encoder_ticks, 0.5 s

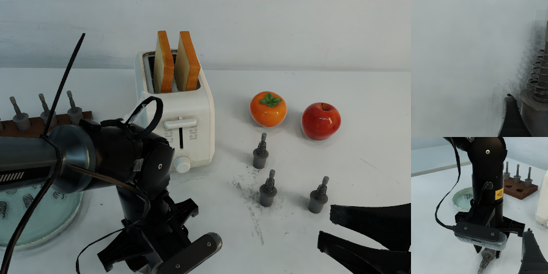R joints 8 49 -16 -77 -50 57, 195 -104 226, 54 83 -17, 84 -54 1, 29. L joints -35 107 -67 -2 53 106, 270 89 25, -1 -2 -100, -60 80 -1, 39. Camera 19 29 507, 73 -2 -68, -1 -100 2
2139,2604,1862,1176,1479,2696,29,1644,3262,1284,2027,2655,3257,39

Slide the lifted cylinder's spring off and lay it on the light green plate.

2139,2604,1862,1176,1479,2696,30,1551,3250,1319,2191,2629,3058,40
